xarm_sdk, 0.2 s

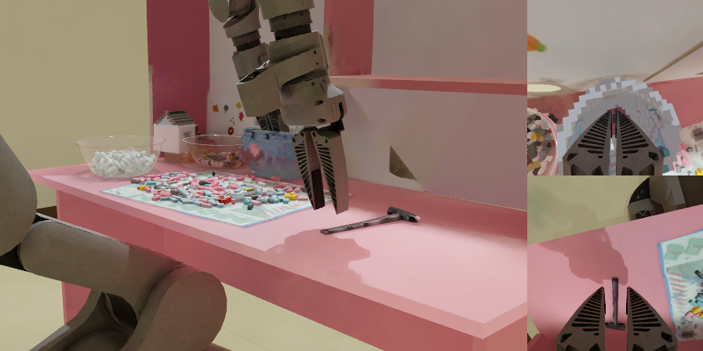R 403 -374 48, 18 -14 -97, 19 98 -10, 44. L 670 -1 42, 28 -13 -95, -14 -99 9, 8. Camera -276 -986 258, 66 73 -19, 74 -67 0
right.set_servo_cartesian([403.2, -374.3, 47.7, -174.0, 11.7, 170.1])
right.set_gripper_position(314)
left.set_servo_cartesian([670.2, -1.2, 41.5, 174.5, -17.2, -6.3])
left.set_gripper_position(57)

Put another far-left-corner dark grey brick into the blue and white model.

right.set_servo_cartesian([403.0, -374.3, 47.6, -174.0, 11.7, 170.1])
right.set_gripper_position(324)
left.set_servo_cartesian([666.8, -0.9, 37.2, 174.5, -17.1, -6.4])
left.set_gripper_position(104)
